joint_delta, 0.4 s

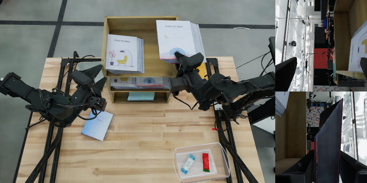R joints 14 75 75 8 77 -98, 90 -129 461, 89 46 3, -3 0 100, 26. L joints -27 77 81 -9 -84 85, 19 138 466, 83 -56 0, -1 0 -100, 79. Camera -304 10 1029, 41 1 -91, 0 -100 -1

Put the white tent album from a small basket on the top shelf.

R495605563565486467474 L500500500500500500501
